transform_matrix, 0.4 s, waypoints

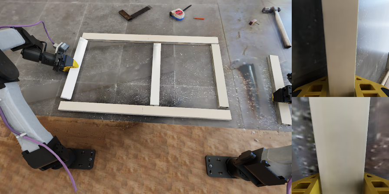R 277 -573 13, 13 -2 -99, -15 -99 0, 40. L 414 387 25, 11 -74 -66, 0 -66 75, 18. Camera 51 1 566, 37 4 -93, 5 -100 -3
right matrix: 0.981 -0.146 0.131 0.277 -0.145 -0.989 -0.018 -0.573 0.132 -0.001 -0.991 0.013; gripper: 0.040
left matrix: 0.994 -0.002 0.111 0.414 0.082 -0.664 -0.744 0.387 0.075 0.748 -0.659 0.025; gripper: 0.018

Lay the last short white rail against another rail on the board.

right matrix: 0.982 -0.146 0.123 0.276 -0.146 -0.989 -0.010 -0.571 0.123 -0.008 -0.992 0.006; gripper: 0.020
left matrix: 0.992 -0.002 0.125 0.412 0.091 -0.668 -0.738 0.387 0.085 0.744 -0.663 0.018; gripper: 0.030
